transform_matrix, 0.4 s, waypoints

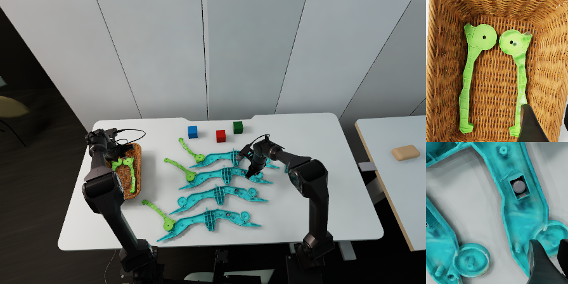R 369 -168 54, 2 -1 -100, 72 -70 2, 20. L 426 446 160, 18 -3 -98, 22 -97 7, 30. Camera -147 49 1095, 56 -2 -83, -6 -100 -2
right matrix: 0.697 0.717 0.021 0.369 0.717 -0.697 -0.006 -0.168 0.010 0.019 -1.000 0.054; gripper: 0.020
left matrix: 0.959 0.217 0.182 0.426 0.226 -0.974 -0.030 0.446 0.171 0.070 -0.983 0.160; gripper: 0.030

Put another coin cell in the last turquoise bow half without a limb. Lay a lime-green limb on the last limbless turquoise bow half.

right matrix: 0.962 0.275 0.000 0.409 0.275 -0.962 -0.001 -0.281 0.000 0.001 -1.000 0.048; gripper: 0.021
left matrix: 0.957 0.284 0.059 0.443 0.287 -0.956 -0.054 0.444 0.041 0.069 -0.997 0.101; gripper: 0.032
